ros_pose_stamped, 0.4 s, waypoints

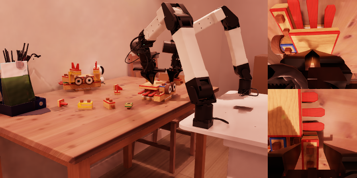R 325 -109 85, 16 1 -99, 12 -99 1, 44. L 370 30 92, 2 -49 -87, 100 6 -1, 0. Camera -296 1139 334, 56 -80 -21, -82 -58 0
right_pose: {position: {x: 0.3254, y: -0.1095, z: 0.0849}, orientation: {x: -0.995, y: -0.061, z: -0.081, w: 0.000}}
right_gripper: {position: 0.0443}
left_pose: {position: {x: 0.3704, y: 0.0305, z: 0.0921}, orientation: {x: 0.662, y: 0.705, z: -0.177, w: 0.180}}
left_gripper: {position: 0.0000}

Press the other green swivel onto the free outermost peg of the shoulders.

right_pose: {position: {x: 0.3279, y: -0.1062, z: 0.0887}, orientation: {x: -0.994, y: -0.061, z: -0.088, w: 0.008}}
right_gripper: {position: 0.0456}
left_pose: {position: {x: 0.3717, y: 0.0298, z: 0.0964}, orientation: {x: 0.662, y: 0.704, z: -0.178, w: 0.188}}
left_gripper: {position: 0.0004}
